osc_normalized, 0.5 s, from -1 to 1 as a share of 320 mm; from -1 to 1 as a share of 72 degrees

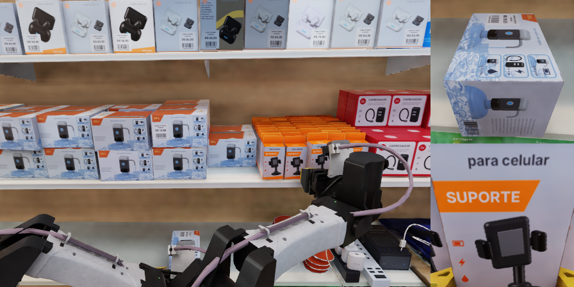R 322 -421 328, 99 13 2, 13 -99 2, 51. L 274 -83 75, 96 7 -26, 7 -100 -1, 93. Camera -321 -173 577, 96 1 -26, 1 -100 0

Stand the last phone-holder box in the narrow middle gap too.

[-0.001, 0.000, 0.001, 0.000, 0.000, 0.000, 0.78, 0.000, 0.000, 0.000, 0.000, 0.000, 0.000, -1.00]
